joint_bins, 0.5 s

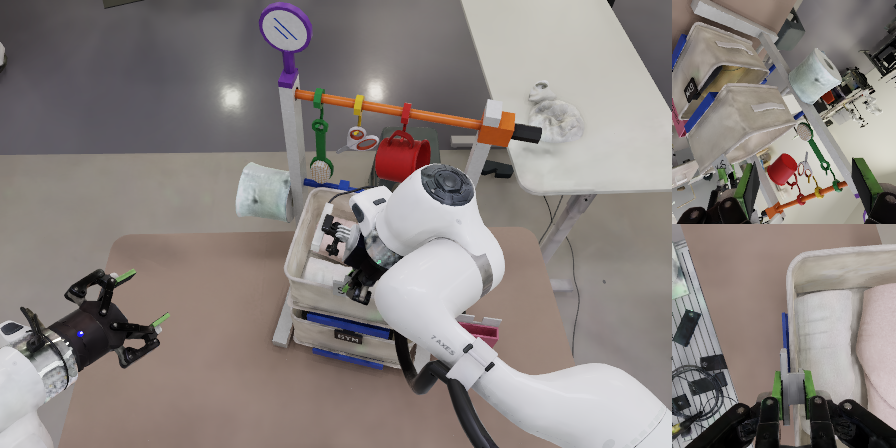R joints 33 -11 2 -98 12 101 -39, 413 -41 413, 8 33 -94, 97 -25 0, 21. L joints -23 -70 7 -152 -10 142 -130, 365 289 478, 74 -44 -50, 66 61 43, 83. Camera 3 -10 1233, 55 0 -84, -1 -100 0

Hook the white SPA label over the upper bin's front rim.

128 127 127 119 129 135 125 0 128 128 128 128 128 128 128 244
